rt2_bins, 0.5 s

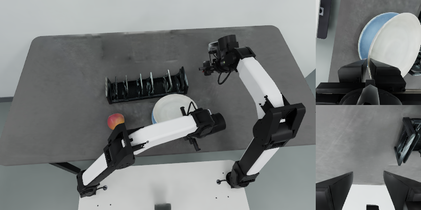R 445 -238 175, 49 6 -87, -12 99 0, 50. L 196 -95 102, 35 11 -93, 88 31 37, 5. Camera -87 28 859, 47 -2 -88, -4 -100 0

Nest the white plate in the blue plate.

0 128 128 128 128 128 128 110 129 128 128 127 128 127 255
